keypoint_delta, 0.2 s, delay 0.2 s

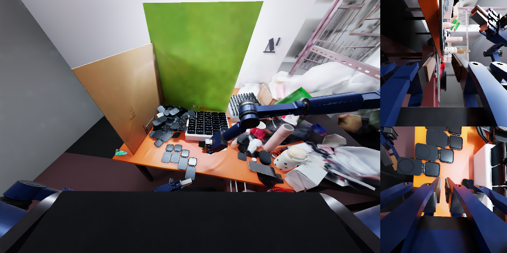R 87 570 334, -41 90 16, 15 -11 98, 8. L -8 676 187, 95 0 32, -1 -100 0, 30. Base. Camera 682, 0 73 68, 100 0 0

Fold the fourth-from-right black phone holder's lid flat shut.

R499483500490500460493495521 L506500511498497505498506504 B500500500
